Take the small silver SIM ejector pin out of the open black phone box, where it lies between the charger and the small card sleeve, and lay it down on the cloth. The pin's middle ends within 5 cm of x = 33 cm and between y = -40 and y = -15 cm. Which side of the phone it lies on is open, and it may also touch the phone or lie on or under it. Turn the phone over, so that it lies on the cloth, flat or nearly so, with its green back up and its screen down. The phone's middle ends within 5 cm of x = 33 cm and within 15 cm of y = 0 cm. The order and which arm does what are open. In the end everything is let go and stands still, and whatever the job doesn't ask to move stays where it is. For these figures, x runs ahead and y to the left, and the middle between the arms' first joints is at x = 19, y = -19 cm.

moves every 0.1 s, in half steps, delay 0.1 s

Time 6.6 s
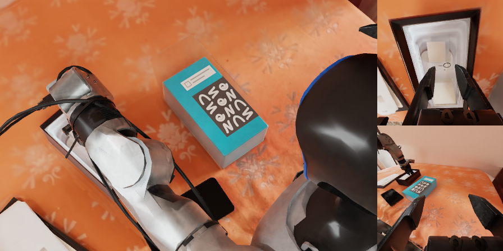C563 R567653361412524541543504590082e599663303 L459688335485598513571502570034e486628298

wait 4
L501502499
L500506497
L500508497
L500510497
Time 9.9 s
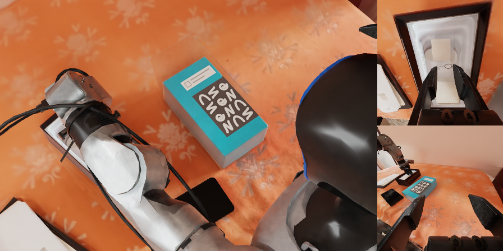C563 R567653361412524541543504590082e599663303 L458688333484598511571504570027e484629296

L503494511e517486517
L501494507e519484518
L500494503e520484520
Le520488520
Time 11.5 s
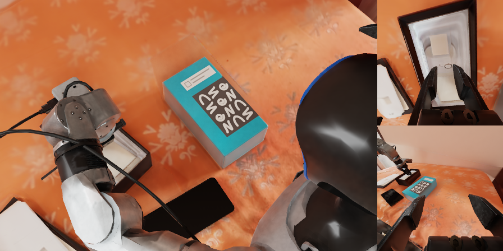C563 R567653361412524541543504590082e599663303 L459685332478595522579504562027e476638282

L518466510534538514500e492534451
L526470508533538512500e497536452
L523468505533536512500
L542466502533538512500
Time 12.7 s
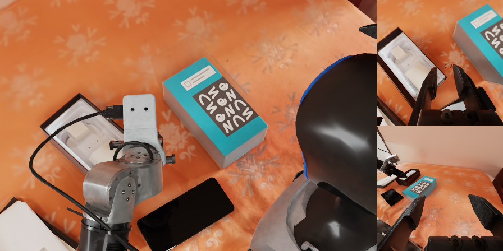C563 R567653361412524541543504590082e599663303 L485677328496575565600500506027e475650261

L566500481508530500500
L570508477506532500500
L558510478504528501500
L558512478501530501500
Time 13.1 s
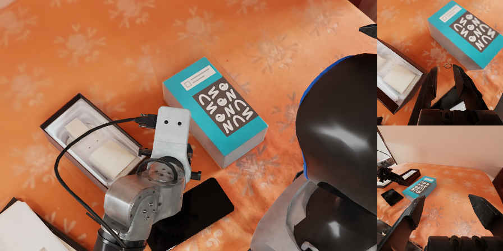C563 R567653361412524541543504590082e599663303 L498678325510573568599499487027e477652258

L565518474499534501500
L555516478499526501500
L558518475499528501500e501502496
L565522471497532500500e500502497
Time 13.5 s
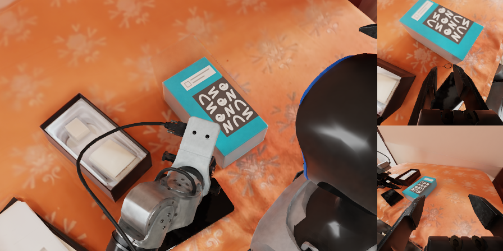C563 R567653361412524541543504590082e599663303 L508680321521573564595500468027e478654258

L554518477499528499500
L556518480499528499500
L563520478500532500500
L555518478500528500500
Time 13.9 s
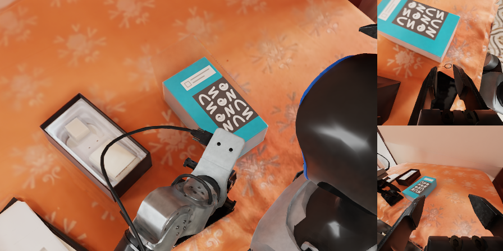C563 R567653361412524541543504590082e599663303 L518683317533575558587499451027e478654259

L542528485500518500500
L534534494500510500507
L533534498501508499500
L524532498500506500500e507510501
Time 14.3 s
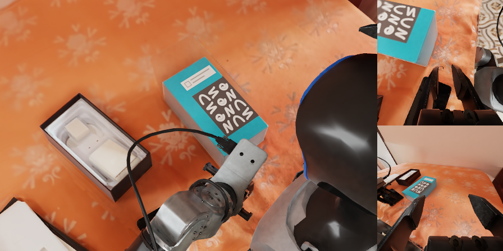C563 R567653361412524541543504590082e599663303 L526688314540575553580500440021e480656261

L500500500500500500514
L500500500500500500500
L501500499499500499493
L507502499501500499492
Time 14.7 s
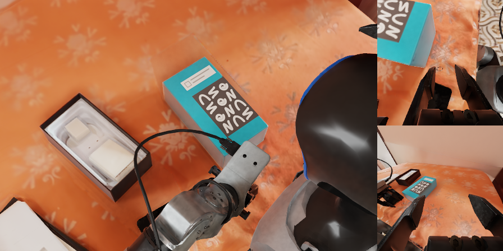C563 R567653361412524541543504590082e599663303 L526690314539576552579501439031e480656261

L503500500501498499493
hold
hold
L504500499
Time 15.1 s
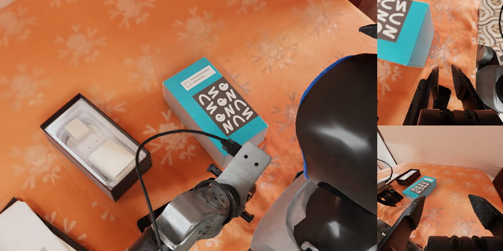C563 R567653361412524541543504590082e599663303 L527690314540576551579501439021e480656261

hold
hold
hold
hold
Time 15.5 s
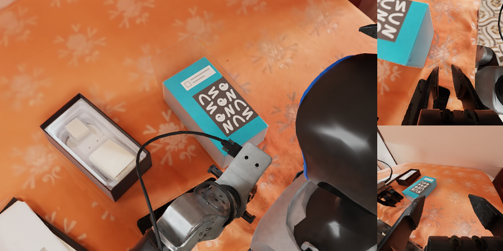C563 R567653361412524541543504590082e599663303 L527690314540576552579500439021e480657261

hold
L492504506493496507512
L483508511487492516512
L480516509480492517507
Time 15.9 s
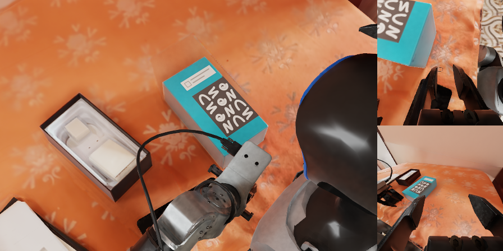C563 R567653361412524541543504590082e599663303 L526690315537577553580503440029e481657263

L477522500480492517500e498488540
L480520497483494514500e489480528
L493514493489496506500
L499514493490498502500
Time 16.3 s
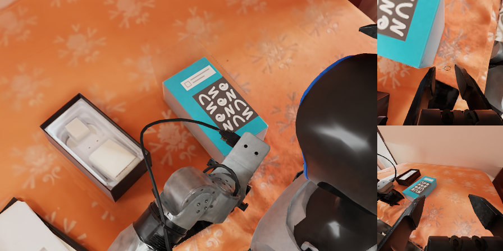C563 R567653361412524541543504590082e599663303 L523692317526584548582507443033e481657270

L501512496494500500500
L500514497493500501500e489482509
L499514499493500501500e487480510
L499514499493498501500
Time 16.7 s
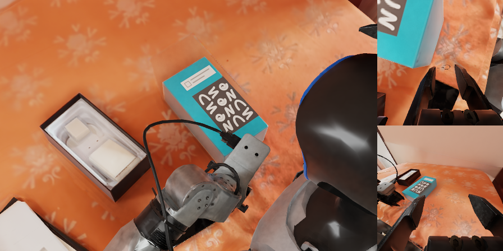C563 R567653361412524541543504590082e599663303 L523694317525586545582506443033e481656271

L501514496493498499500
L499506499
hold
hold
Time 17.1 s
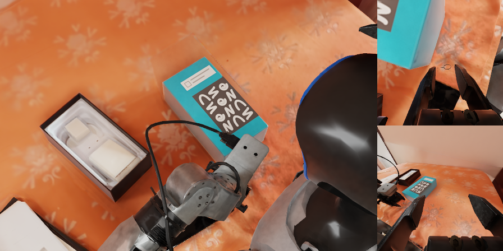C563 R567653361412524541543504590082e599663303 L522695316524587544583505444033e480655272

hold
L499502499
L499500496
L497502497
L499504496
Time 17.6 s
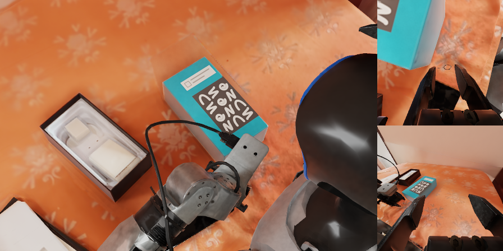C563 R567653361412524541543504590082e599663303 L522695316524587543583505444033e480655272

L499504499
L499504499
L497504497
L497504497e494492500
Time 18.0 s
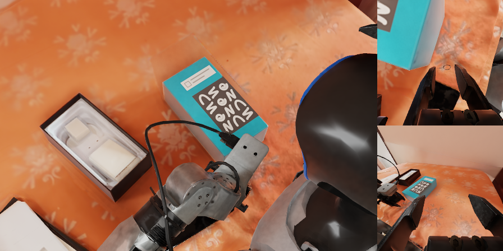C563 R567653361412524541543504590082e599663303 L523695316525587543583504444033e480654272

L497504497
L497504497
L497504497
L497504497
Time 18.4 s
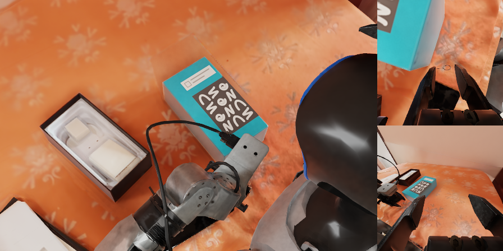C563 R567653361412524541543504590082e599663303 L523695316525586544583504444033e479654272

L497504497
L497504497
L497504497
L497504497
L497504497
L497498497
L496492496
L496494496
L499494499
L500498503
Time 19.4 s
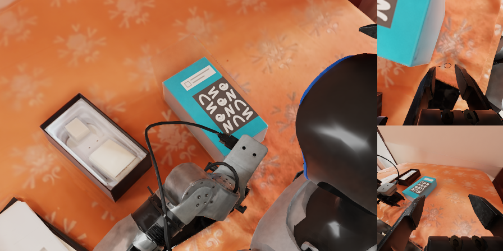C563 R567653361412524541543504590082e599663303 L522695316524587543583504444033e479653272

L500502503
L500502503
L499504501
hold
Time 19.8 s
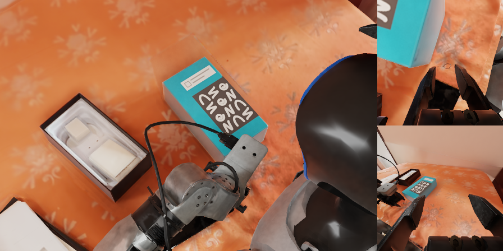C563 R567653361412524541543504590082e599663303 L522695316525587543583504444033e479653272

hold
L499504499
L499504499
L499504499
L499504499
L499504499
L499504499
L499504499
L499504499
L499504499
L499504499
L499504499
L499504499499500501495
L499504499499500501495
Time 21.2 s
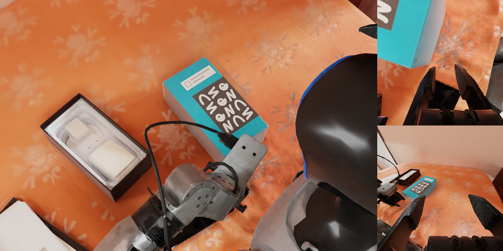C563 R567653361412524541543504590082e599663303 L522695316525587543583504444032e479653271

L499502499501500501492
L496502499501500501492
L494502500500500503494
L494502500
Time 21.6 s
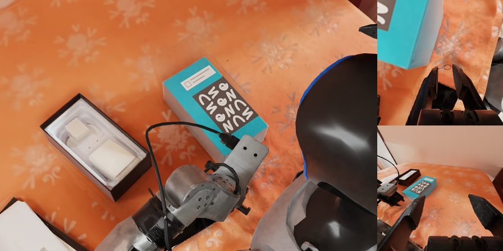C563 R567653361412524541543504590082e599663303 L523695316526586543582504443023e479653271

L494502500
L493502501
L493502501
L494502500
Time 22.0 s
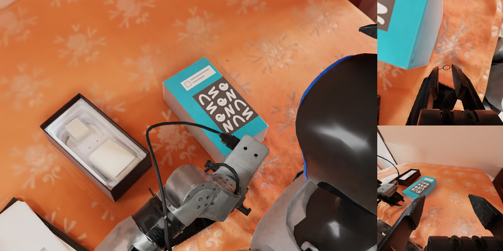C563 R567653361412524541543504590082e599663303 L523695316526586543582504443022e479653271

L497502500
L497494500
L497486500
L500488500
L504490501
L509490506503498494500
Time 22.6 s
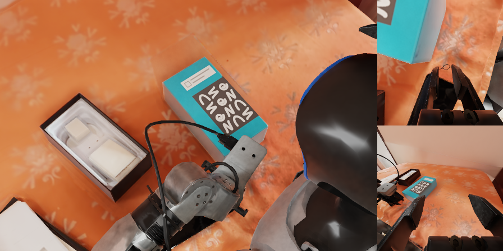C563 R567653361412524541543504590082e599663303 L521695315522588542582506443021e479653272

L509490506503498494500
L510490507503500494500
L510490507504500493500
L509492506503500494500
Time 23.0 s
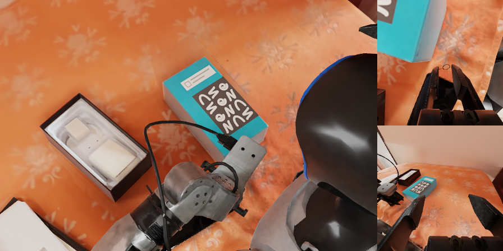C563 R567653361412524541543504590082e599663303 L521695315523588542582506444021e479653272

L506492506
L504496504
L503496503
hold
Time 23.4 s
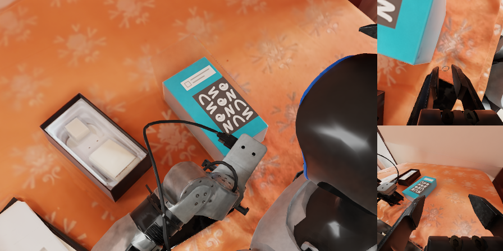C563 R567653361412524541543504590082e599663303 L522694316524587542583505444021e479653272

hold
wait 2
L501496499497516506500
L503490497496530510500
L500494494493540516500
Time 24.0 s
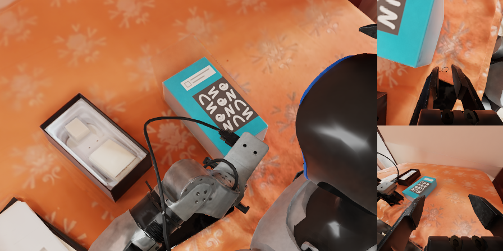C563 R567653361412524541543504590082e599663303 L522693316525587541579505440021e478651274

L501502493490542516500
L499506493490542518500e493452538
L496508496490542518500e495448537
L496510496490542516500
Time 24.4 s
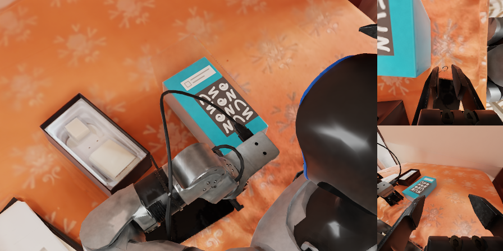C563 R567653361412524541543504590082e599663303 L523691315527591530560509420021e477644281

L496510496490540516500
L494508497493540516500
L494508500493540516500
L493508501493542516500
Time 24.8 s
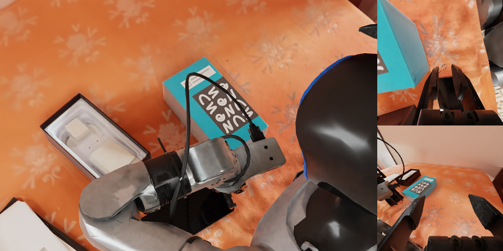C563 R567653361412524541543504590082e599663303 L522692314525595518536508407021e478635287

L494508503493542516500
L492508503495542517500
L492508503495540517500
L490508504495540517500
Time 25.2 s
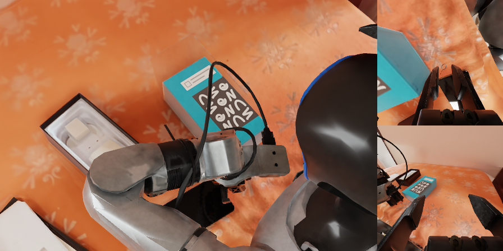C563 R567653361412524541543504590082e599663303 L522692314520598507509506401021e480628292

L492508506495540517500
L490510507496536516500
L490514507496532513500
L490514507497528511500
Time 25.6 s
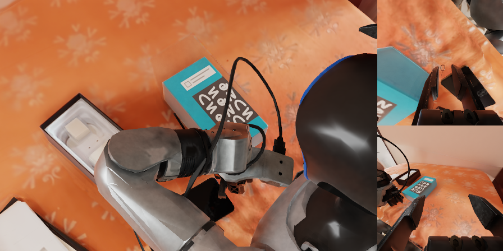C563 R567653361412524541543504590082e599663303 L522693313513599498484500401021e484624296

L492510509500516508500
L490504510503506506500
L490502510
L493500510
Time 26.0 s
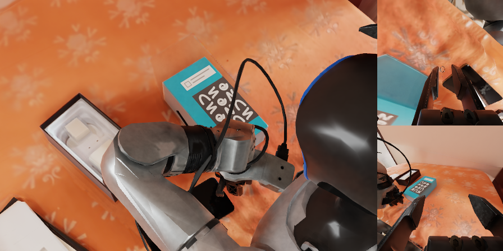C563 R567653361412524541543504590082e599663303 L522695313510599495474498404021e486623298

L492500511
L492500511
L494500509
L496500504
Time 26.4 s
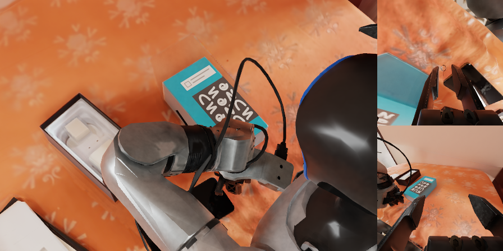C563 R567653361412524541543504590082e599663303 L521695314509600496474499403021e486623298

L497500503
hold
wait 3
L497500503
L493502504
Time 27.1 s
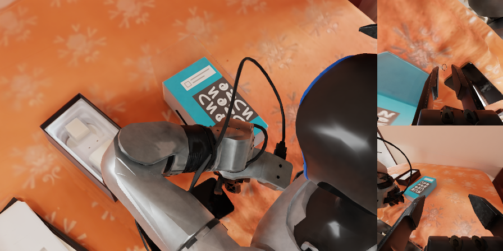C563 R567653361412524541543504590082e599663303 L521695314508600497474499403021e486623298

L493502504
L494502503
L499504501
L500506500
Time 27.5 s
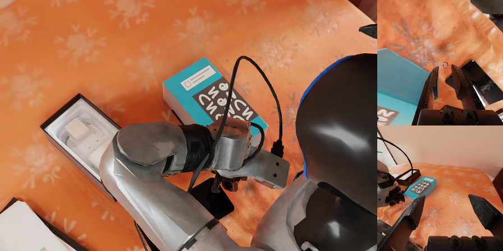C563 R567653361412524541543504590082e599663303 L520695315508600497474499403021e486623297

L501508499
L504506496
L504504496
L506502497
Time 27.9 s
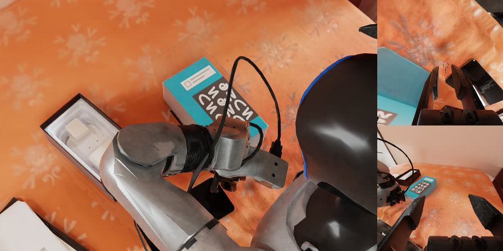C563 R567653361412524541543504590082e599663303 L519695315508600497475499403021e486623297

L504502499
L504502499
L506502497
L506502497
L503502497
L503502497
L503502497
L504502499
L504502499
L503502497
L507500496
L510496493
L508498494
L506498494
L504502496
L504504496
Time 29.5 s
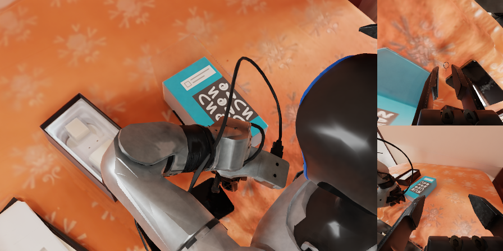C563 R567653361412524541543504590082e599663303 L520695315507600498475500403021e486623298

L503504497
L503504497
L506504494
L504504493
L504502493
L504504493
L506504494
L504504496
L504504493
L504504493
L504504493
L506504494
L506504494
L506504494
L507504493
L507504493497500497495
L507504493497500497495
L506504494497500497492
L506504494499500499492
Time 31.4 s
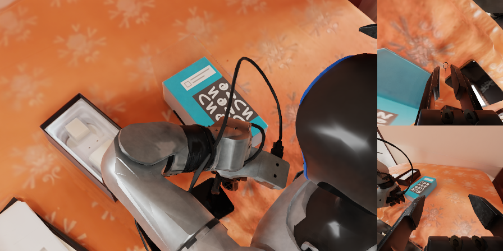C563 R567653361412524541543504590082e599663303 L520695315507600497474499403016e486623298

L507504496500500497493
L506502497500500497495
L503504497
L504504496
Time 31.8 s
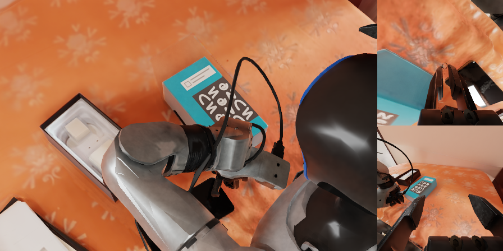C563 R567653361412524541543504590082e599663303 L520695315507600497474499403009e486623298

L504504496
L504504496
L504504496
L504496496
L504488496
L503488497
L503490497
L500494497
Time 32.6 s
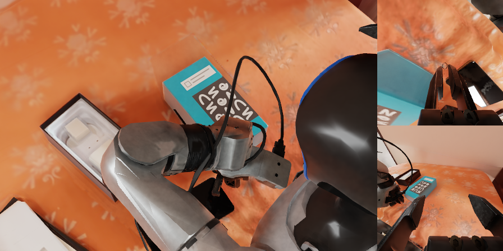C563 R567653361412524541543504590082e599663303 L520695315508600498474500403009e486623298

L500496497
L500496497
L501496499
L500496500
hold
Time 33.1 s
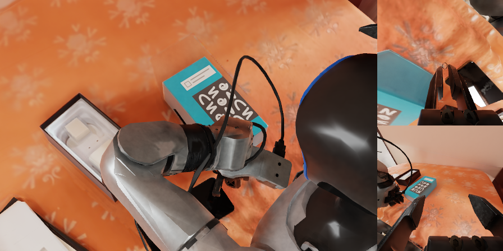C563 R567653361412524541543504590082e599663303 L521694315508600497474500403009e486623298

hold
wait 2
L513488498500486500500
L524476498500472500500
L528480497500464500500
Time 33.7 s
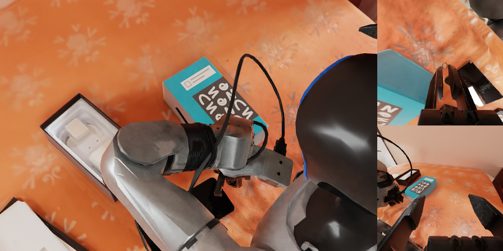C563 R567653361412524541543504590082e599663303 L522693315509600498479499402009e486623298

L528492497499462499500
L527504496499460499500
L524506498499462499500
L513504501500472500500
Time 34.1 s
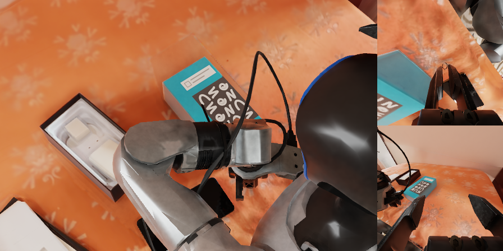C563 R567653361412524541543504590082e599663303 L528692314510599499500499400009e489627300

L507506504501482501500
L506510503501490501500
L507512501500492500500
L504508501500494500500
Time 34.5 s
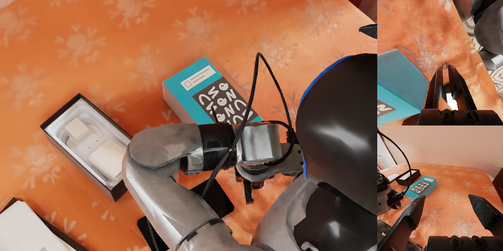C563 R567653361412524541543504590082e599663303 L529693314510599500511499401009e491632301

L504510501
L504510501
L506514500e506494506
L503514500e506492506
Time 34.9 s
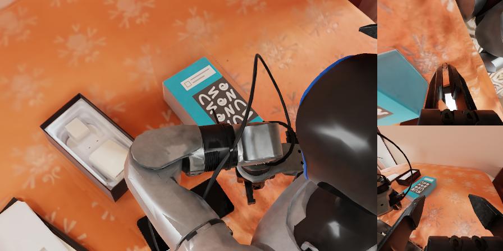C563 R567653361412524541543504590082e599663303 L530694314510599501513499401009e491633301

L503510494
L503506497
L501504499500500500516
L501504499500500500516
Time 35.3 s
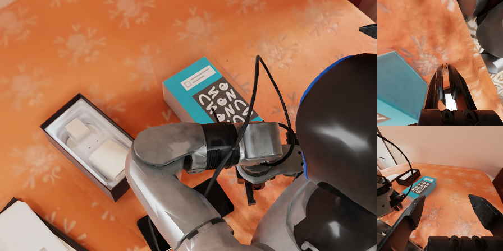C563 R567653361412524541543504590082e599663303 L530695314510599501513499401012e492632301

L501504499500500500510
hold
hold
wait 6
L489468492504490490512
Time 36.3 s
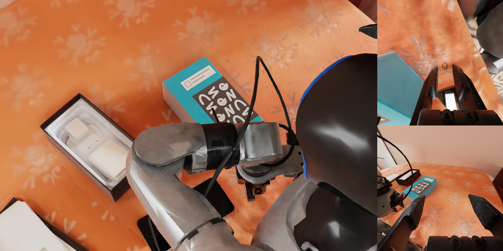C563 R567653361412524541543504590082e599663303 L530695314510599501513500401024e491632300

L477438486507480479512
L463430475510474470507
L460440472512478467500
L450460468514478469540
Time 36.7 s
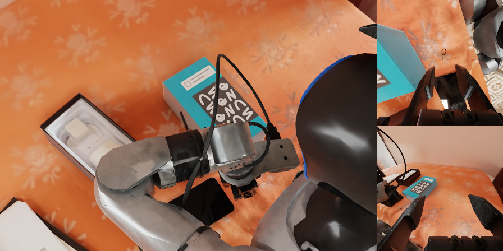C563 R567653361412524541543504590082e599663303 L523688311521598507529500404036e481631291

L450470468514482469540
L469482483514492480530
L470484485513494481511
L469486483510492482500
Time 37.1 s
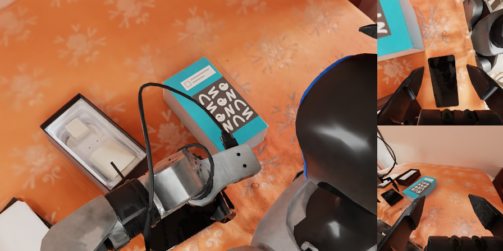C563 R567653361412524541543504590082e599663303 L514684306535592516543500410080e470628269

L456488482510488484500
L482490490508498489500
L482492493508498491500
L479492493506494491500
